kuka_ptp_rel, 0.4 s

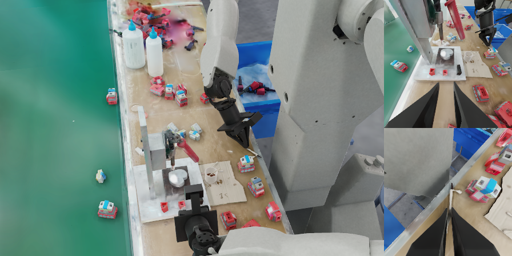R joints -35 -55 89 120 6 -12 52, 188 -54 23, -38 45 -80, 76 65 0, 8. L joints -1 59 -27 -101 25 -4 60, 415 218 105, 2 -87 -49, -100 -2 0, 29. Camera 523 835 1027, -13 -70 -71, -98 18 0

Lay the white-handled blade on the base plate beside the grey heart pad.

R: PTP_REL {A1 1.02, A2 -3.63, A3 -4.32, A4 4.73, A5 -6.82, A6 -8.49, A7 -5.23}
R: GRIP(0.6)
L: GRIP(28.9)
